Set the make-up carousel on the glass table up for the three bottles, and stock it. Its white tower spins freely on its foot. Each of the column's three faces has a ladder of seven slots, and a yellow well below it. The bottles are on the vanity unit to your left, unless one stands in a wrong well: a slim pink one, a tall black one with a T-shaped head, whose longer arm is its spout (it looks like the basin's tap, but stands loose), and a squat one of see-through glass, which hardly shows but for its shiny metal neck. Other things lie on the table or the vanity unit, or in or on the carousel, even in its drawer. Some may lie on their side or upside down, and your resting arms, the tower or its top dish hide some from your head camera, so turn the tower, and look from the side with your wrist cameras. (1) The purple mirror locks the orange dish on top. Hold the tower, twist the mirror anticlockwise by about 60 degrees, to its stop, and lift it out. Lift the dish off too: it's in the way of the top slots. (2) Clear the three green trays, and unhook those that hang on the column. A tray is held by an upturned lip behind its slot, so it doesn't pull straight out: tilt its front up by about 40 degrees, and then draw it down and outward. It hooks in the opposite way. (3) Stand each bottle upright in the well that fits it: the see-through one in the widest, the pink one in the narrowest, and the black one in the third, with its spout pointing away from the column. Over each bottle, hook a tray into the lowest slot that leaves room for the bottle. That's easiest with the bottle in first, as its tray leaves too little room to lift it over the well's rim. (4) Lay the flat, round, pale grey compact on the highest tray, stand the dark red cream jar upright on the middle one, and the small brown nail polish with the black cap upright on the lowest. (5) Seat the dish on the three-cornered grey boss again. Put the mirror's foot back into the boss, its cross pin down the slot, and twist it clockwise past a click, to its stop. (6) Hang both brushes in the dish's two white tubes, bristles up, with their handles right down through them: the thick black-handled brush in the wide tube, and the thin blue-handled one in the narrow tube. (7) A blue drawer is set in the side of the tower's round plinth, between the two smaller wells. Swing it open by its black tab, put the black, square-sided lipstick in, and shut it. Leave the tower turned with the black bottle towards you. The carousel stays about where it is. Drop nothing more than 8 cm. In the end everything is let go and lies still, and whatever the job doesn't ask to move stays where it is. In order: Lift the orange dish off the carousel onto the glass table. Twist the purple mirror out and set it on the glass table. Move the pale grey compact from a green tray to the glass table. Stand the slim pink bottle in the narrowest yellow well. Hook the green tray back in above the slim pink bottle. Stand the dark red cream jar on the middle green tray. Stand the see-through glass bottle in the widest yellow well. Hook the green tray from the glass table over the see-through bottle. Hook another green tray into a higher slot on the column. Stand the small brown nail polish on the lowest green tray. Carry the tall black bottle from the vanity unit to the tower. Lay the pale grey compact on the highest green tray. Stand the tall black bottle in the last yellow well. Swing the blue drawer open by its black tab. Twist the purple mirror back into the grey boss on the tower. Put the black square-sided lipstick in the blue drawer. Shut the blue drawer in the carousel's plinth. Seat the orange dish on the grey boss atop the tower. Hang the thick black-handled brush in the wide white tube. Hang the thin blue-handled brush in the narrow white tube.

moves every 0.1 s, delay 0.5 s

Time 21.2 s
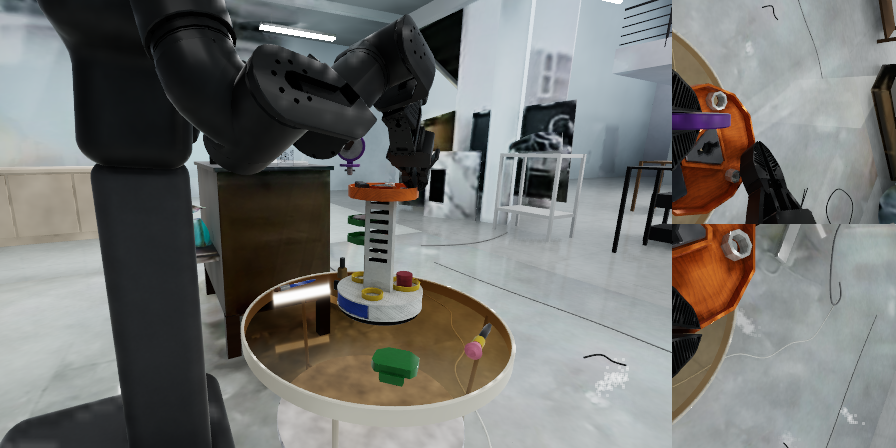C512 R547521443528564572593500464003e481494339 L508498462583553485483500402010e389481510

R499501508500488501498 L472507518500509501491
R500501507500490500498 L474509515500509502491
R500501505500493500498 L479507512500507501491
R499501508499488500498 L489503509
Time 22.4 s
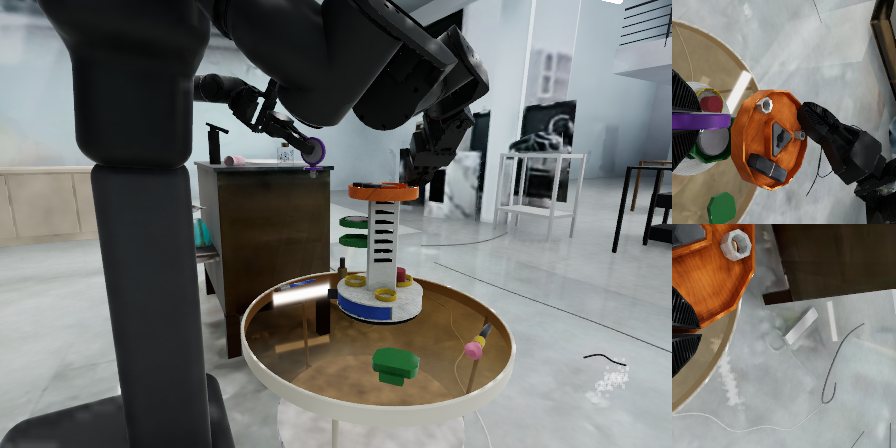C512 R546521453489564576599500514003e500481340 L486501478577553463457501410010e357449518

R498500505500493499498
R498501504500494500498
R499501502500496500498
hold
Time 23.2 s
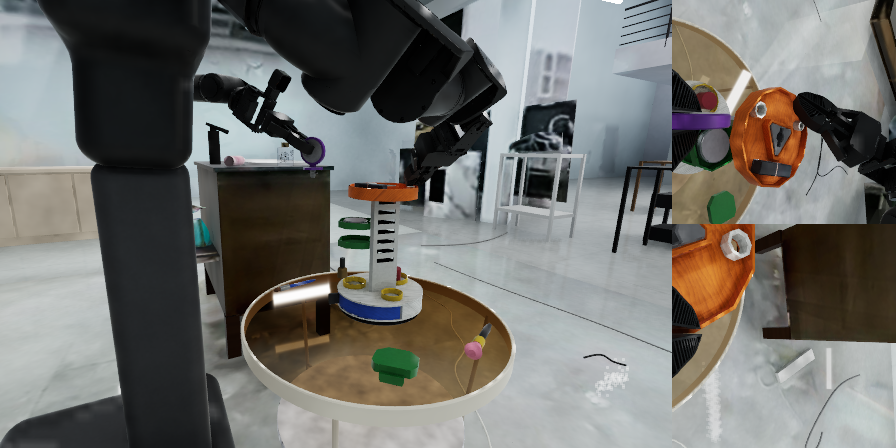C512 R545521457473563572594500535003e506477347 L485501477577553463456500410010e357449518

R501494499
R501485499
R501477499
R499471499
R497470497
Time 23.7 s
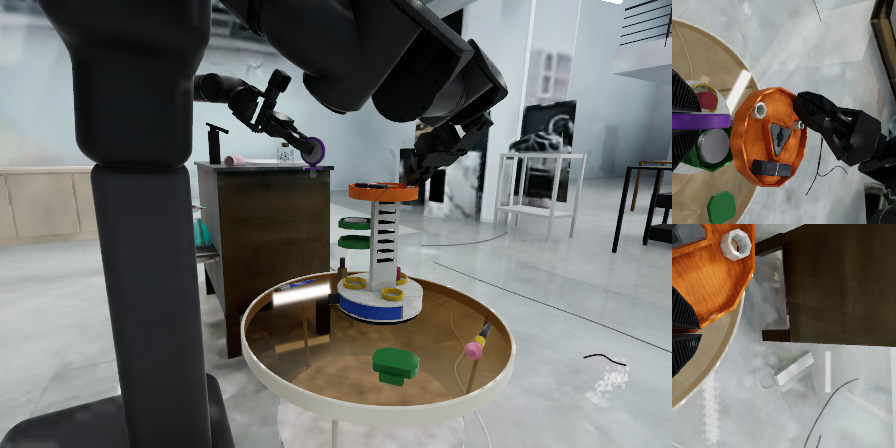C512 R545521457472563572593500536003e506477348 L485501477577553463456500410010e357449518

R488476488500501501498
R479482480500502502498
R475487476500502502498
R474488475499502502498
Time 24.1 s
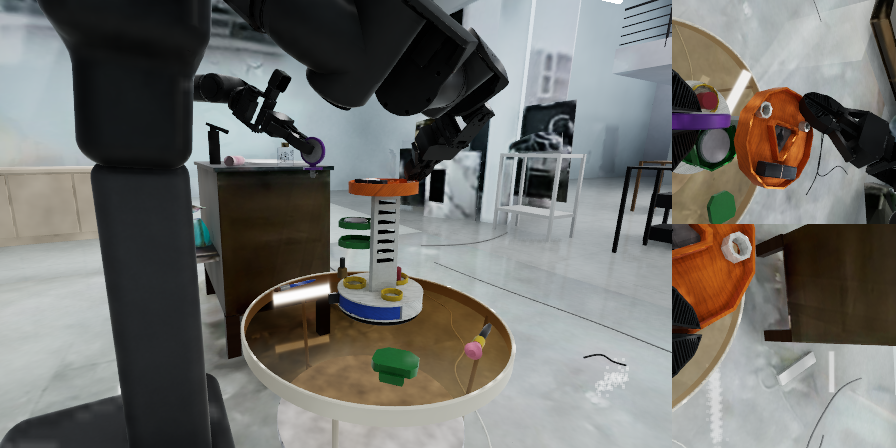C512 R545517457472564571593501535003e507475346 L485501477577553463456500410010e357449518

R475487475499502502498
R475487476500502502498
R474493476500503502498
R473499476500504502498
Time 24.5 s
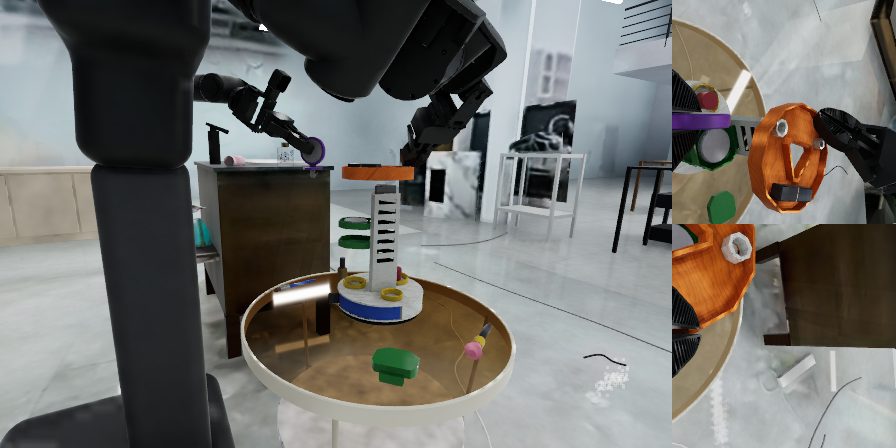C512 R540510450473565571594504533003e506474339 L485501477577553463456500410010e357449518

R477501482501503502498
R478508485501504501498
R477515484502506500498
R476516486501505501498
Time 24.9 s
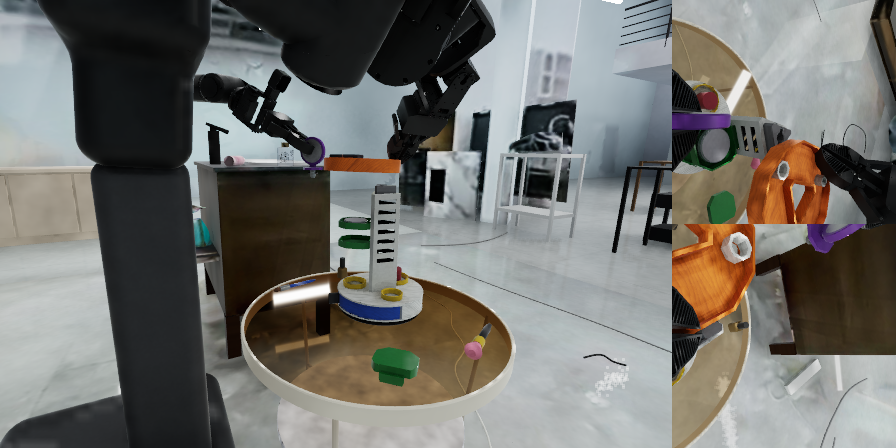C512 R531506439474566571596507529003e501474327 L485501477577553463456500410010e357449518

R479519489501505501498
R480523492502506500498
R478527491502507500498
R479527492502507500498
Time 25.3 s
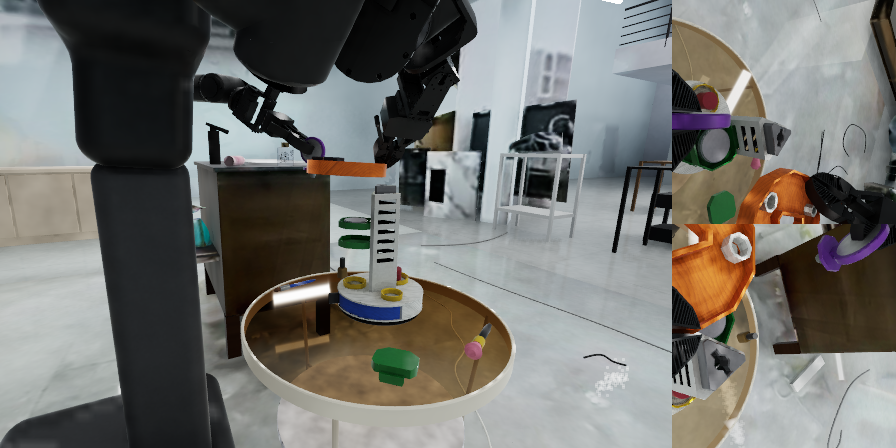C512 R523509431478565573597509522003e493476317 L485501477577553463456500410010e357449518

R480528493502507500498
R480529493502507500498
R481529494501508500498
R482530495501508500498
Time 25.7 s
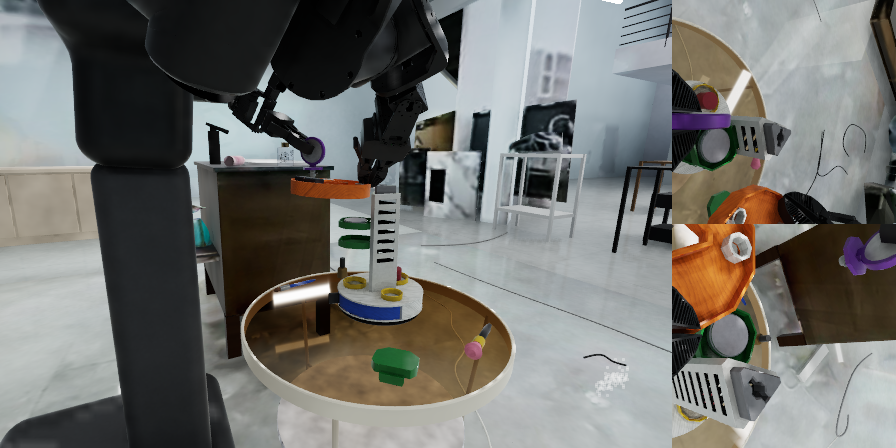C512 R517517427484564575599508514003e484479311 L485501477577553463456500410010e357449518

R482529496501508500498
R482532495500508501498
R483532496501508500498
R484532496501508500498e469507503
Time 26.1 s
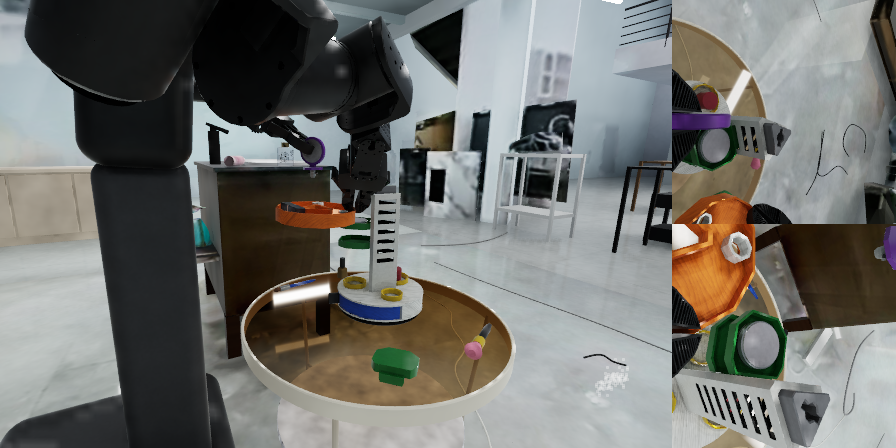C512 R509532423495564577600506501003e469481305 L485501477577553463456500410010e357449518

R482533496500509501498
R484532496500509500498
R484531496501508500498
R484532496501509500498
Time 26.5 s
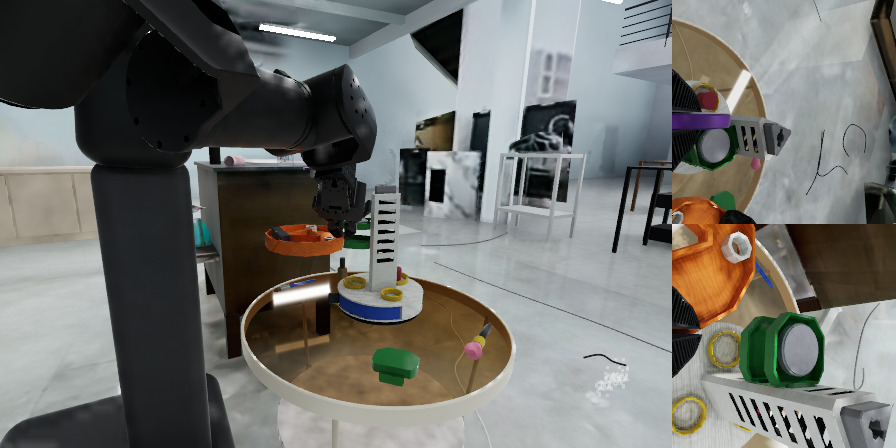C512 R504544420506564577599504489003e458483303 L485501477577553463456500410010e357449518

R484532496500509500498
R484532496500508500498
R486532496500508500498
R486531496500508500498
